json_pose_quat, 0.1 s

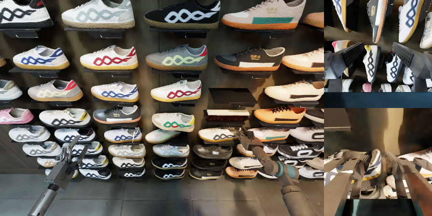R 694 -490 73, 92 -11 -38, -12 -99 0, 36. L 514 393 177, 99 -12 -2, -4 -16 -99, 77. Base. Camera 51 -1 810, 75 0 -66, 0 -100 0
{"right": {"position": [0.694, -0.490, 0.073], "rotation": [0.035, 0.830, -0.049, 0.555], "gripper": 0.036}, "left": {"position": [0.514, 0.393, 0.177], "rotation": [0.421, -0.513, 0.495, -0.561], "gripper": 0.077}, "base": [0.000, 0.000, 0.000]}

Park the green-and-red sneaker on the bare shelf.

{"right": {"position": [0.690, -0.490, 0.080], "rotation": [0.034, 0.828, -0.049, 0.557], "gripper": 0.038}, "left": {"position": [0.515, 0.392, 0.177], "gripper": 0.079}}
